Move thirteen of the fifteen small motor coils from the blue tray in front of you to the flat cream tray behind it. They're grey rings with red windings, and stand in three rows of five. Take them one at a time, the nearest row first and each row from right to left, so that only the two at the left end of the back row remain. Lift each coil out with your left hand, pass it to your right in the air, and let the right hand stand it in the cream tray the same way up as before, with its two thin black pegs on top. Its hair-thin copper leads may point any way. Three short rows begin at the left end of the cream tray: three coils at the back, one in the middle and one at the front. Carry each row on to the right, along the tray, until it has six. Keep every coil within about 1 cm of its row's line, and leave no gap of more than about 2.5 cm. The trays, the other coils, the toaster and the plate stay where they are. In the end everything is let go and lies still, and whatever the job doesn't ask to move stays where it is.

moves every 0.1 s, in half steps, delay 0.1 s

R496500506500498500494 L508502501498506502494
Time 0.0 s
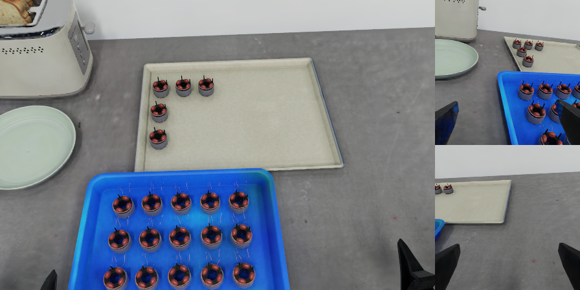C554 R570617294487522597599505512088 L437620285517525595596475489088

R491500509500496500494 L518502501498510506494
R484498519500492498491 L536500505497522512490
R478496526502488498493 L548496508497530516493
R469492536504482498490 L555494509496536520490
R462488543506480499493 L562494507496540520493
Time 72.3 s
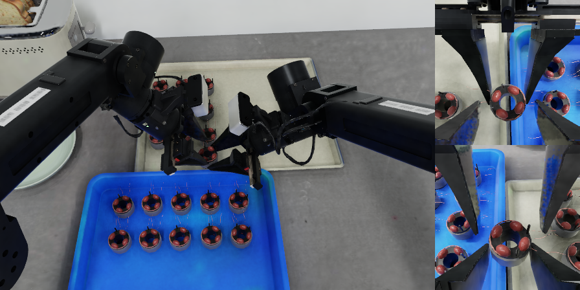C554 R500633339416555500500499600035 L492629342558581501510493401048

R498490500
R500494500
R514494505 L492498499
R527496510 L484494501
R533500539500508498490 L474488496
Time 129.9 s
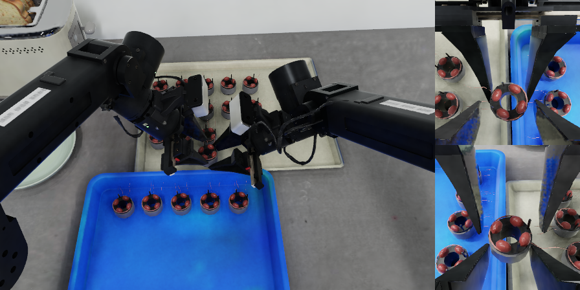C554 R500633339416555500499499600035 L492629343558582501510494401047

R498496500
R498496500
R498496500
R498496500
hold
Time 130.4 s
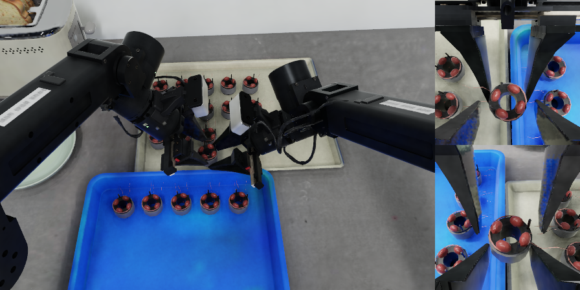C554 R500633339416555500499498600035 L492630343558582501510494401048

R514494505 L490496495
R527492510 L482492495
R546498530500504500490 L494496481
R555504543500506500490 L509506465
R549506538498506500490 L519508467
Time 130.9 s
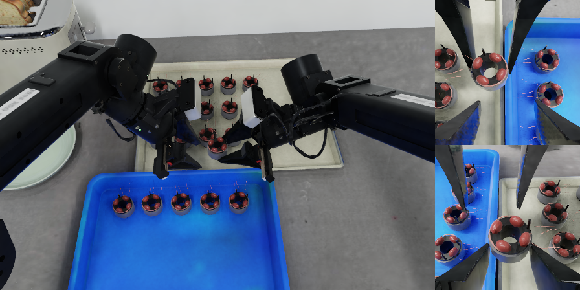C554 R506632343416554502500497600035 L489630339557582500511493401048

R547508538498506500490 L526508472
R545508538498506500490 L526510474
R545508538498508500490 L524512476
R530508523 L517508487
R521506518498504500490 L513506493
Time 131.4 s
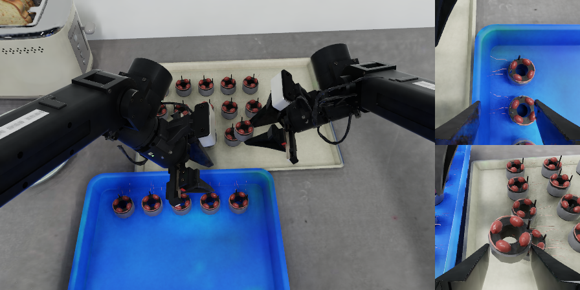C554 R517633353416554508507497600035 L495633331558581499509492401048

R519504518 L511504493
R522504520 L513504489502496502500
R521504514496504500490 L511504493
R515506507 L508502497
R508504505 L504502500
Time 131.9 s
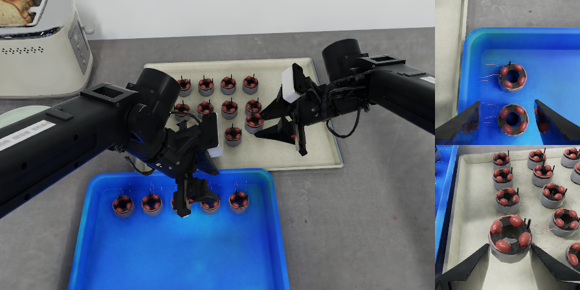C554 R522634357416554510509496600035 L497634328557582500510493401048

R508504505 L504500498
R509504507 L506500497
R511504507498502502490 L508502495
R513504507 L506502497
R508502505 L504500500
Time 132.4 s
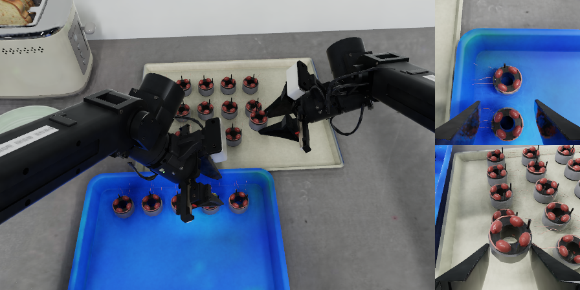C554 R524634359416554510510497599035 L498635326557582500511493401048

L502498504
L502498504
R500504496 L502498504
R500504498
R500502498
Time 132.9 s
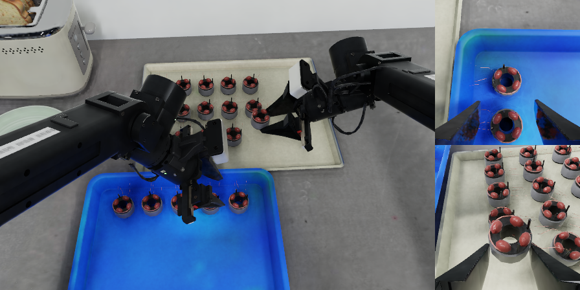C554 R524634360416554511511497599035 L499635326557582501511493401048

hold
hold
hold
R500514500 L510512499
R500528500 L520524500
R500544500 L530540498
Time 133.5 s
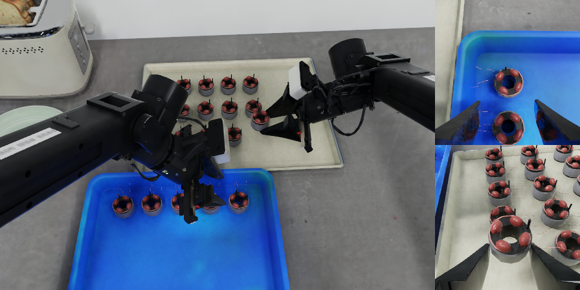C554 R524636360416553510511498599035 L500636327557582502511494401048

R500550500 L532554499
R500540502 L524548500
R500530504 L516536501
R500516504502502498516 L508522503500500500473
R500506502502502498516 L502514500498500500473
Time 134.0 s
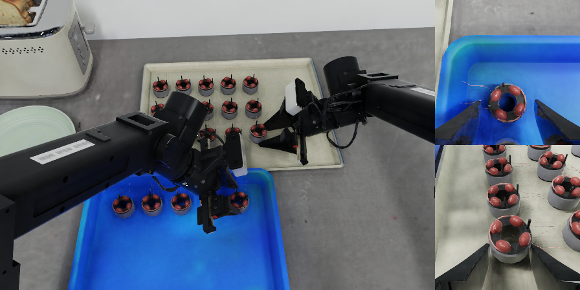C554 R524645359416553510510498599036 L506643327557582502511495401042

R500504502500502498512 L498512500498500500484
R502504502 L498510500498500500486
R502504502 L498510500498500500486
R502504502 L498510500498500500486
R502504502 L498510500
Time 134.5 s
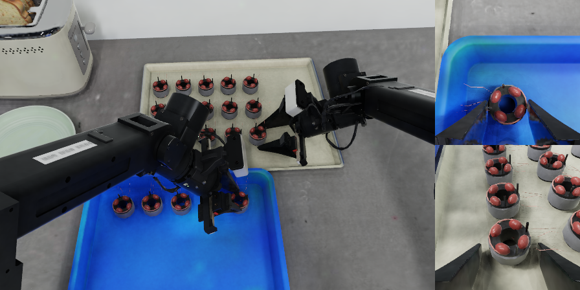C554 R524645359416553510511498599050 L506644327558582502511494401035

R502504502 L498510500
R502504500 L498508500
R510486499 L500492500
R518470499 L500476500
R508440479500496500500 L494442505
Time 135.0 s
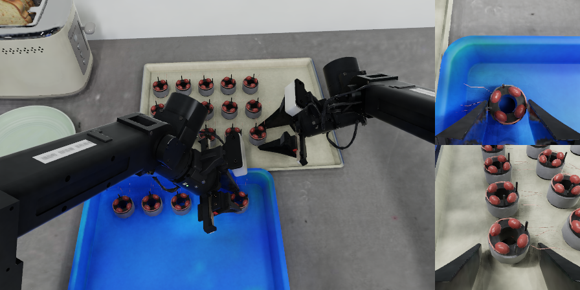C554 R525644359417554511512498599050 L506644327558582501511494401035

R493420459502492502500 L487408511
R466440445502488502500 L476418524
R447472441502488504500 L461444535
R444494445500488502500 L459468535
R463494467500494502500 L472480520496504496490
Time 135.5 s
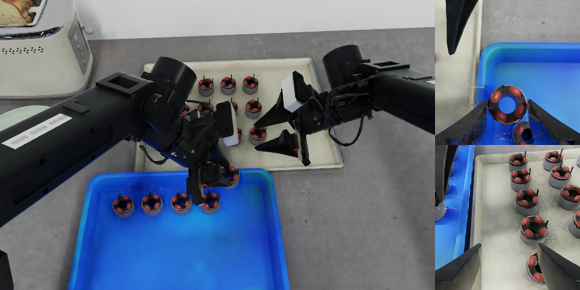C554 R520633349417555506505498600050 L500632334556583503513495401035

R472488478502496502500 L483480513498506496490
R476490478 L489478513499506494490
R474492476502494502500 L487480513499504494490
R476492480502494502500 L485482511499502494490
R481492484 L491480507499504494490
